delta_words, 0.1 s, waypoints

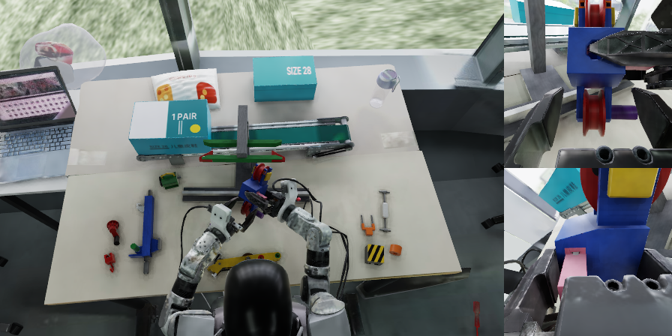R -9 957 391, -78 22 59, 54 71 45, 60. L -34 965 359, 61 18 77, 79 -21 -58, 64. Camera 1063, -1 90 45, 100 2 0

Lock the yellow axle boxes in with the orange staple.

R left 2 up 1 near 1 ccw 1 close 40 L right 8 down 6 away 14 tipaway 0 open 1
